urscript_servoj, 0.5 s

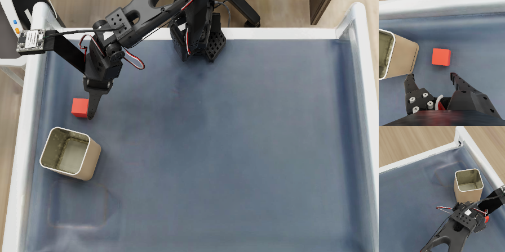R joints 56 -13 30 48 63, 133 -188 64, 24 -35 -91, -97 -11 -21, 52. Camera 356 18 712, -26 -3 -96, -8 100 -1
servoj([0.9757, -0.2287, 0.5202, 0.8458, 1.0934])
rq_move(139)

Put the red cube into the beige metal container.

servoj([0.9943, -0.1598, 0.4518, 0.8602, 1.0805])
